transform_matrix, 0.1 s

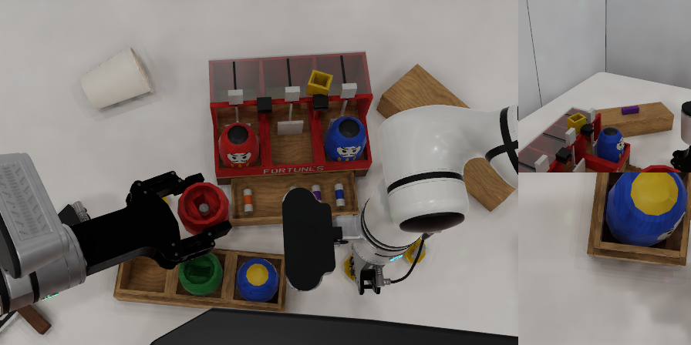R 252 -119 20, 0 0 -100, 100 -4 0, 5. L 291 63 193, 38 -81 -44, -90 -43 0, 52. Camera 105 21 764, 36 -3 -93, -8 -100 0
right matrix: 0.039 0.999 0.004 0.252 0.999 -0.039 0.000 -0.119 0.000 0.004 -1.000 0.020; gripper: 0.005
left matrix: 0.188 -0.904 0.384 0.291 -0.394 -0.428 -0.813 0.063 0.899 0.002 -0.437 0.193; gripper: 0.052

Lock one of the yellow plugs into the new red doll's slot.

right matrix: 0.040 0.999 0.003 0.252 0.999 -0.040 0.000 -0.120 0.000 0.003 -1.000 0.027; gripper: 0.000
left matrix: 0.188 -0.904 0.384 0.292 -0.394 -0.428 -0.813 0.063 0.900 0.002 -0.437 0.193; gripper: 0.010
